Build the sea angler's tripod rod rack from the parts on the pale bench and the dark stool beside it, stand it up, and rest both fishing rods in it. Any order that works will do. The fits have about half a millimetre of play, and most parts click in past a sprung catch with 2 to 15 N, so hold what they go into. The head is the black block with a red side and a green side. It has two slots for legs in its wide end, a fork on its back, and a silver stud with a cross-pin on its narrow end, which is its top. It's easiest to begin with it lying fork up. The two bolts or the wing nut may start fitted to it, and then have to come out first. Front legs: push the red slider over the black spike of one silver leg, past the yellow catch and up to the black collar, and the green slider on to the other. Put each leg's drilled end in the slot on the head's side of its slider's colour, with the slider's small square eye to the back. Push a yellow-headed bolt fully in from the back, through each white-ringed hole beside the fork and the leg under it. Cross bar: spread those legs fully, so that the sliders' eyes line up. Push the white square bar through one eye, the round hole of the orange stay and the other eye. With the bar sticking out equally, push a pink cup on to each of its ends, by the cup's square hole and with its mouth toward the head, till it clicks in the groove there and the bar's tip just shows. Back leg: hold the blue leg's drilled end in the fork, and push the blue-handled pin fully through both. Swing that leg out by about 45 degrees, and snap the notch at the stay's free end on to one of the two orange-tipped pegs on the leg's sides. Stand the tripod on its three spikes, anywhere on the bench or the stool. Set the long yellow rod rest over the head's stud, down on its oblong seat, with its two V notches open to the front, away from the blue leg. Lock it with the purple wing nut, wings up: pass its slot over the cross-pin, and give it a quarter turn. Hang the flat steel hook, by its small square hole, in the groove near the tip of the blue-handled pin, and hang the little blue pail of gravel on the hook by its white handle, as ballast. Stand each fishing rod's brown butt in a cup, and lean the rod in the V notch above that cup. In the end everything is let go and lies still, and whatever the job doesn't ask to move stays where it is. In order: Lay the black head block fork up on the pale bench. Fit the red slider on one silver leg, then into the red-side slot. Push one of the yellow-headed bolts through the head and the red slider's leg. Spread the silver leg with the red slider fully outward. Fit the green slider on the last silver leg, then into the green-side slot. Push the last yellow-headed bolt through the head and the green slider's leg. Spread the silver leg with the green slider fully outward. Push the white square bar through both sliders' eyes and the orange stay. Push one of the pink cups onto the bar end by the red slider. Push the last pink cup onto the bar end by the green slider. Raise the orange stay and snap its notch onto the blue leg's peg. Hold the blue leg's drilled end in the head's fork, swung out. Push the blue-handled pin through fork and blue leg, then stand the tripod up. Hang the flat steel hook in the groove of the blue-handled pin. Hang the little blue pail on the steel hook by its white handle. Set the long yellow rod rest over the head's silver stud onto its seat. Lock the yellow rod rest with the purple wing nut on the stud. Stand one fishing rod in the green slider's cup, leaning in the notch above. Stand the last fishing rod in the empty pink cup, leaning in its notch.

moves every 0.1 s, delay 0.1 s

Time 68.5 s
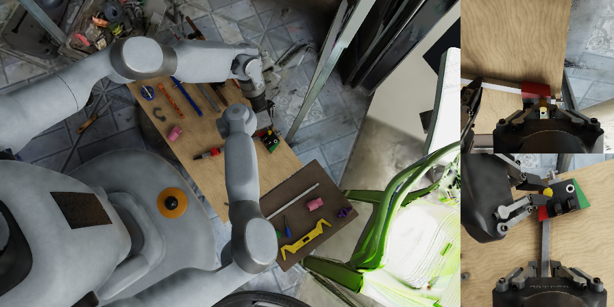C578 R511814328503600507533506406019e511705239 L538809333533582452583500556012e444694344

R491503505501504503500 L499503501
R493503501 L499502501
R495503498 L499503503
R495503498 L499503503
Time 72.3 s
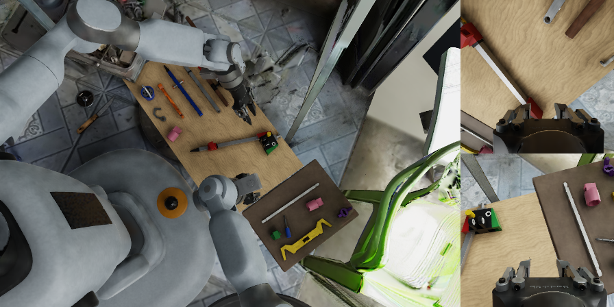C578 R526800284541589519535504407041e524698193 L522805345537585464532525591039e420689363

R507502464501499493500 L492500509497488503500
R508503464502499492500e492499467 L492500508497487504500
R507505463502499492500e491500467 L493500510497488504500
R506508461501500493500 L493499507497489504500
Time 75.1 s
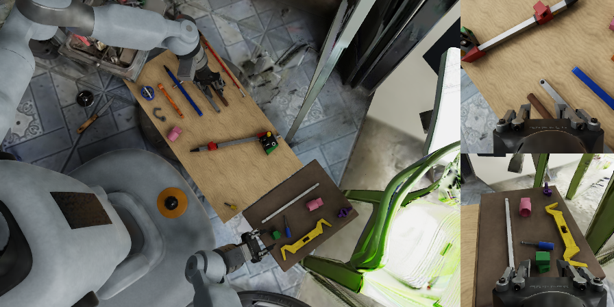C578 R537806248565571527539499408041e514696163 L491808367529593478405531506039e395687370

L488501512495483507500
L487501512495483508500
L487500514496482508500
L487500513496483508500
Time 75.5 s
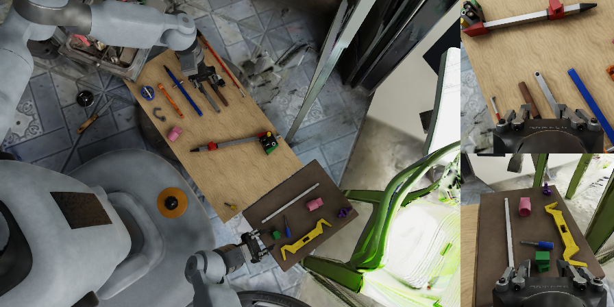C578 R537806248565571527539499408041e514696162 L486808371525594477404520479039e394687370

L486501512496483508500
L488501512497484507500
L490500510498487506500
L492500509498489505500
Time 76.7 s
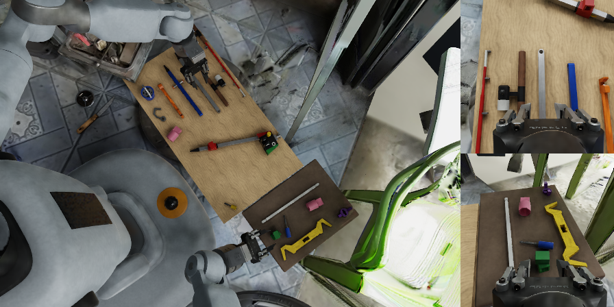C578 R537806248565571527539499408041e513697161 L478809376517596477418500442039e393688369

L499499503
L500499502
L499499502
L499499502
L499500502
hold
hold
L500499502
L500499502
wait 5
R504505502 L502506499500499501490
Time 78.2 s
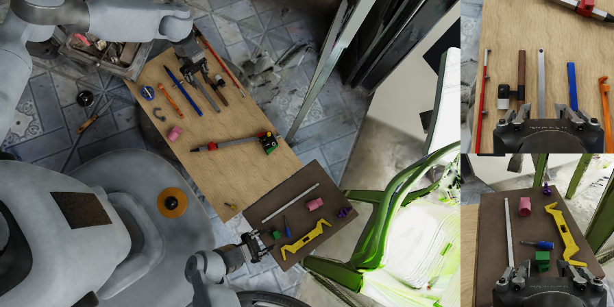C578 R537806248565571527539499408041e513697162 L478809377516596477419500442039e393688369

R508509504 L503511497500499501490
R510510503 L502513495500500500493
R507507503500501499500 L499509497
R506505502 L498508498
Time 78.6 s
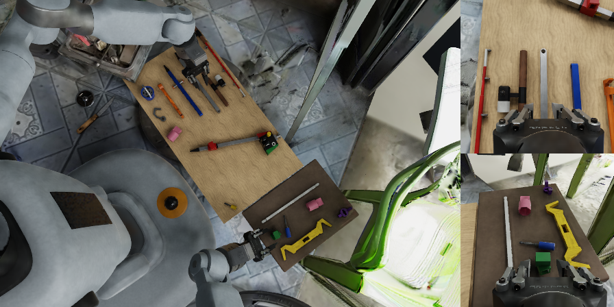C578 R540809249565571527539499408041e513698163 L479812376516596477419500441030e395690369

R505506503 L500508497
R506506502 L500509496
R505506502 L500509497
R505506502 L500509497
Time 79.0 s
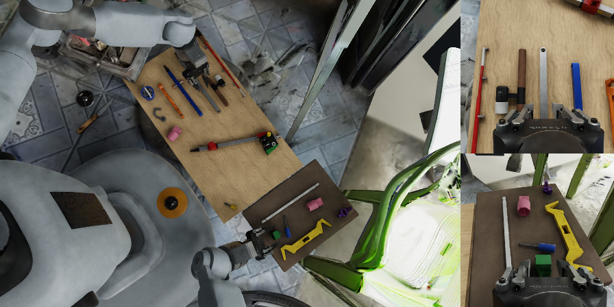C578 R542811250565571527539499408041e513700164 L479815376517596477419500441030e395691368

R504505502 L499507498
R502502501 L499504498
L499502499
L499502499
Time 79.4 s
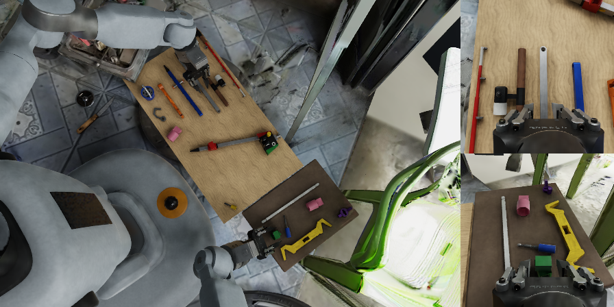C578 R542812250565571527539499408041e513700165 L479816375517596477419500441030e396692368

L499502499
R501501501500500500460 L499502498500500501470
R501501501500500500460 L499503498500500501470
R501500501500500500470 L500502498500500500481
R500500500500500500476 L500502499500500500489
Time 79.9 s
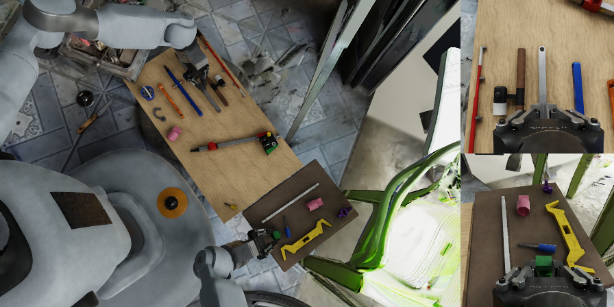C578 R542812250565571527539499408024e513700164 L479816375516596477419500441012e396691368

R500500500500500500476 L499502499500500500489
R500500500500500500476 L499502499500500500489
L499502499
L499502499
L499502498
L499502498
L499502499
L499502499
R499487502 L499488498500499501490
R498473503499499500490 L500475498500497501490
R489473513499492498490 L505475497499492502490
R480479522499487495490 L507484495498488503490
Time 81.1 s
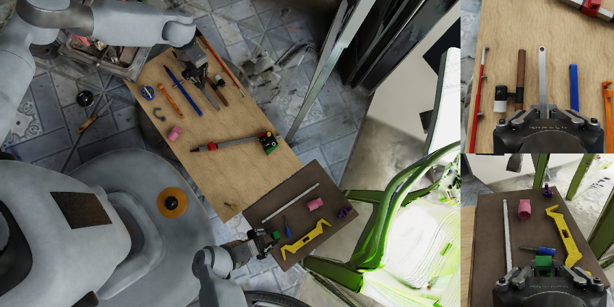C578 R541804252565570529543497410024e514698164 L479810376515596478424498436012e394689369

R483492513499491498490 L505494494499493502490
R481495516498490498490 L504496495499492502490
R479491521497487495490e497506502 L505495494499487503490
R479494518499490497490e496506501 L505496494499491502490
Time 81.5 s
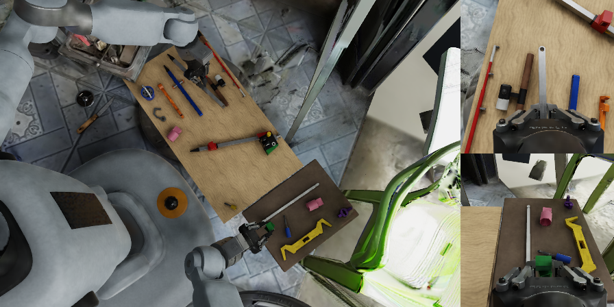C578 R534800260564567538558491419024e514697164 L481808374514597479435494424012e394689369

R478495516499490498490 L505496492498490502490
R476493521497486496490 L506495492498484503490
R480494518498489497490 L506496492498489502490
R481493518499489497490 L508495489497491498490
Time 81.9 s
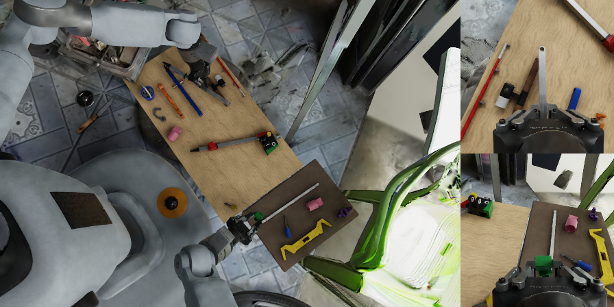C578 R525798266560566546569486429024e514699166 L483806371515597480449490415012e392690369

R477492522498486496490 L510493488497487495490
R479493518499489498490 L505495490497491496490
R480492519499489497490e498504502 L506495489497492494490
R477491522497486495490e498505503 L511493488498488491490
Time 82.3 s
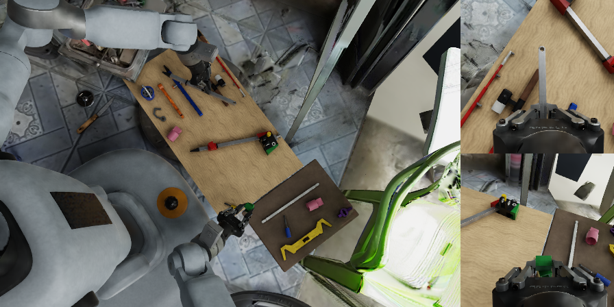C578 R518795274555564554579480443024e515700168 L487803368525594479462490408012e387692368

R480494517498490497490 L506496489498491494490
R486495518500493499490 L508496485499491494490e486501498
R488496522499492498490 L514494485500486491490e482503497
R495496527500495498490 L512496481500485492490
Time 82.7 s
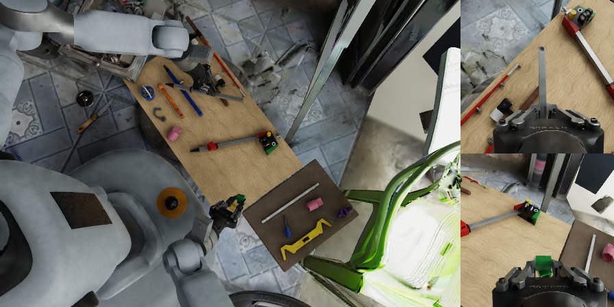C578 R511794281550563559586476454024e515702171 L492801365540591485479493403012e380695366

R501498526 L512497478500484493490
R504499515 L515495478500483495490
R504498506 L516495476499483497490e501513493
R503500500 L519494475499483499490e511513494
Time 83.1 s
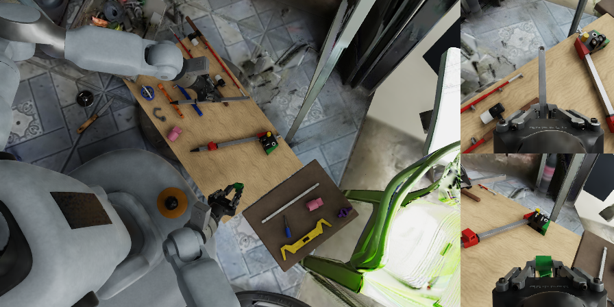C578 R511793288549563560586475455024e516703175 L497800358549587497505494400012e377701362

R502499500 L518494477500483502490
L520494475499484504490
L521494475498485507490e536517491
L521495478498485508490e544511493
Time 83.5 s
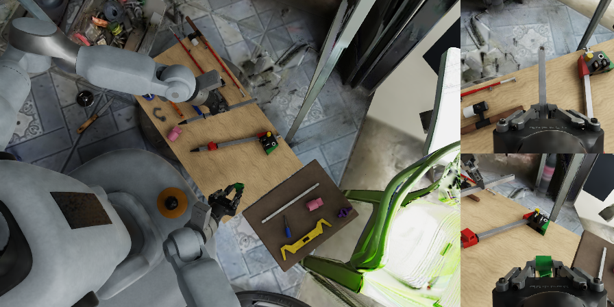C578 R511793288549563560586475455024e516703175 L503799349541591508531495405012e386708358

L523494483499486508490
L516497487499488505490
L513497492499489501490
L507500496498489500490e516493503
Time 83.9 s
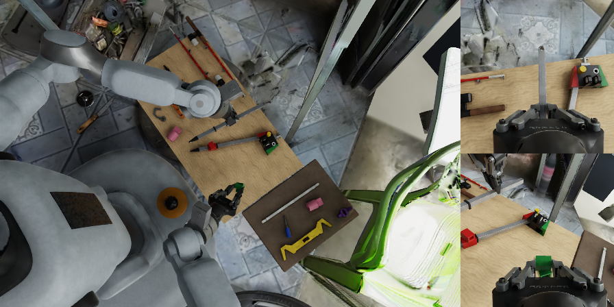C578 R511793288549563560586475455024e516703175 L510797344532594514549497413012e399712354

L507501492497490500490e517490505
L507498497499488500490
L508499494498485498490
L508500491497484497490
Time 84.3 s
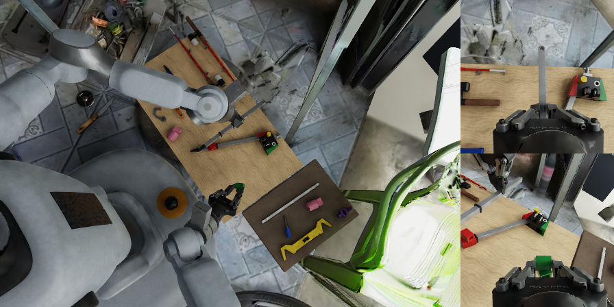C578 R511793288549563560586475455024e516703175 L513797342530594517565493424012e404713353

L506501491496482497490e509508490
L507500491496482497490e509508490
L507500493497482497490
L506501492496482496490
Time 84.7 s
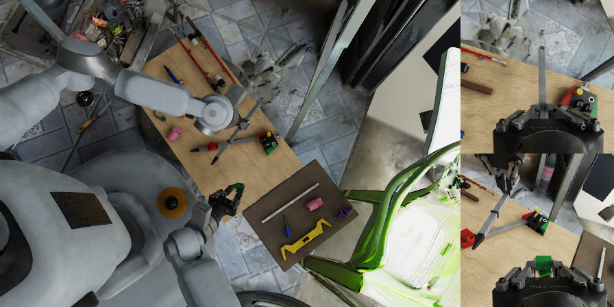C578 R511793288550563560586475455024e516703175 L516797340530593521582486445012e407716349

L505501492496483496490
L503501496498491498490
L504500495498491498490
L504500496497485497490
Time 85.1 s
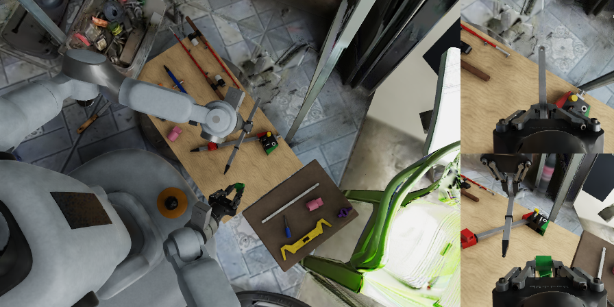C578 R511793288550563560586475455024e516703175 L518797338530593523590480462012e409720345

L504501494497490498490
L503501495497490498490e505501497
L504500496497485496490e506502496
L505499495498490497490
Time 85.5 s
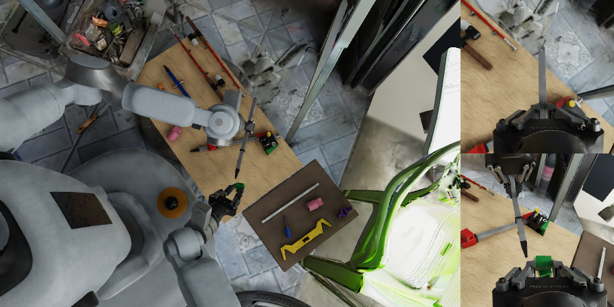C578 R511793288550563560586475455024e516703175 L519797336529592525595475482012e411721343

L502500497
hold
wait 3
R501501502501498500490
R503501503501497500490
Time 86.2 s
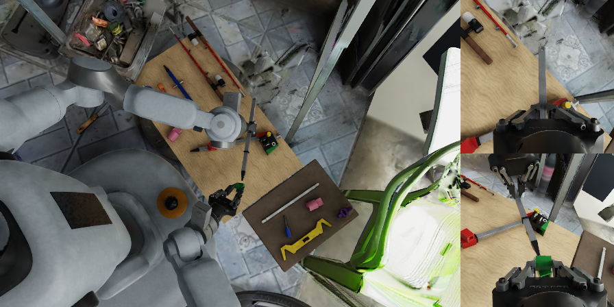C578 R511793288549562561587476456024e516703175 L520797336530592525595474484012e412722342

R504502500
R502501499
hold
hold
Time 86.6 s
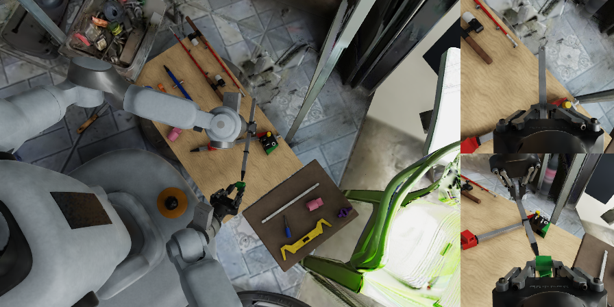C578 R512793289548562562587475457024e516703175 L520797336529592525595474484012e411722342

R500501504
R501501508
R501501511
R502500511
R501500509
R501500510
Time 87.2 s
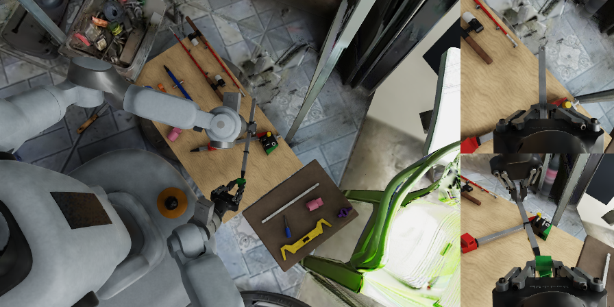C578 R513793292548562562587475457024e517704178 L520797336529592525595474484012e411722342

R501501511
R502500511
R502500511
R501500509
